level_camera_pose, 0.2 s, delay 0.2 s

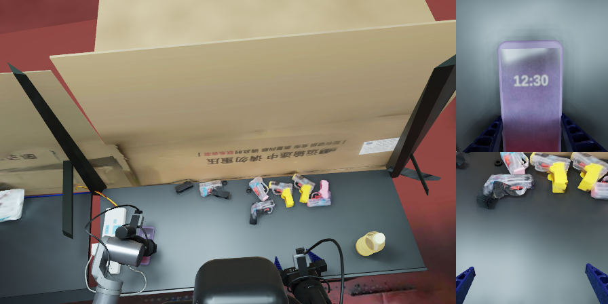R 197 1263 189, -17 61 77, 97 0 22, 103. L -315 1352 234, 2 97 26, 100 0 -6, 56. Camera 1365, -1 91 41, 100 1 0
R549816297483561577597500522103 L421838309502597526600500494056

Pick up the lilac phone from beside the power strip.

L422836308502597526600500494015
